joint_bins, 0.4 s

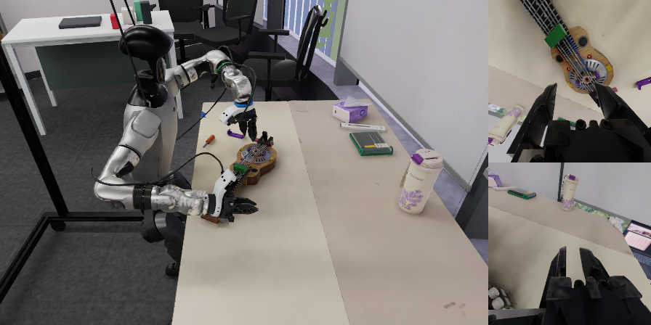R joints 26 -65 -24 -18 51 9 14, 292 -289 134, 93 21 -29, 28 -94 20, 20. L joints -106 50 -84 -9 -8 5 -74, 287 32 152, 14 -9 -99, -44 89 -15, 58. Camera 257 -963 768, 1 81 -59, 100 -2 0

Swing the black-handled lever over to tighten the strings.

67 127 162 142 130 151 73 65 127 154 108 122 170 87 154 184
